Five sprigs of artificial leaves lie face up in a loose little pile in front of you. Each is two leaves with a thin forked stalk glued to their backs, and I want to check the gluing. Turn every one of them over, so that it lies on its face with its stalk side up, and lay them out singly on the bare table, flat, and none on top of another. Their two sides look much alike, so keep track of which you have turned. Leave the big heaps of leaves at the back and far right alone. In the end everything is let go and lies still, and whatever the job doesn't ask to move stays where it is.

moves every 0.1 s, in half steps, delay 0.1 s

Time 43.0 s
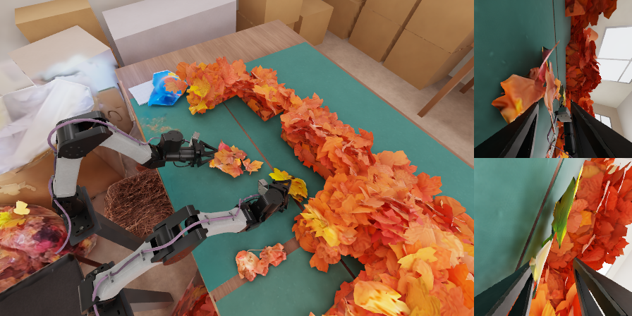C557 R551699343565533568497411546056 L478694377590537524536407510042

R491472496503498495508 L528524512496496507500
R481464484506498493500 L522522513498496508500
R469462471506498493500 L518520512498496508500
R456462454506498493500 L511518508498496508500
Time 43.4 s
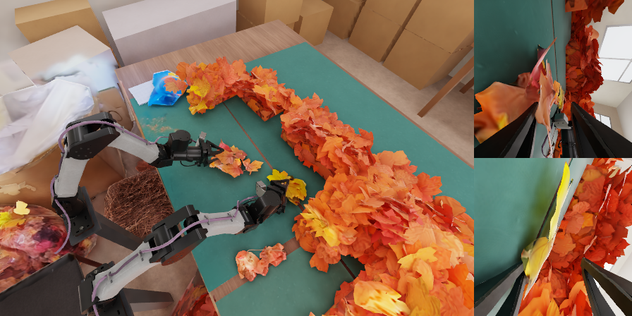C557 R547701341565534568498411546070 L484696379590537524536407510042

R451462443506498493500 L507516508498496508500
R455460443506496493500 L503516507498496508500
R467436444504498493500 L501514506499496506500
R474410450504500493500 L501512504
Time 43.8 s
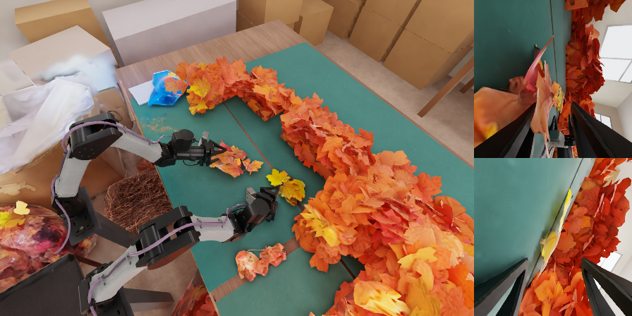C557 R538701334564536568500412547070 L486696379590537523536407510042

R482398461504500493500 L501510504
R465400474510502502500 L499510504499496504495
R443422478513504517500 L497510505499496504495
R448460483510504520500 L495512505499496504493
